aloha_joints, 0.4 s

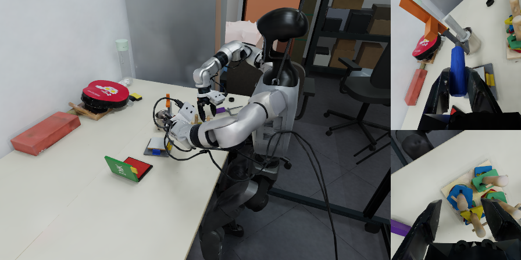R joints -96 -48 97 -2 21 -10 68, 234 -49 87, -24 11 -96, 44 90 0, 57. L joints -66 90 -88 -7 -31 -26 -7, 334 127 147, 61 -71 -36, -67 -21 -72, 20. Camera -16 792 627, 28 -77 -57, -94 -35 0
[-1.144, 1.571, -1.532, -0.116, -0.536, -0.450, -0.114, 0.24, -1.672, -0.832, 1.687, -0.037, 0.365, -0.179, 1.187, 0.68]

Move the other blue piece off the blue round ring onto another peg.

[-1.144, 1.571, -1.532, -0.116, -0.536, -0.450, -0.114, 0.09, -1.638, -0.806, 1.704, -0.014, 0.328, -0.184, 1.151, 0.70]
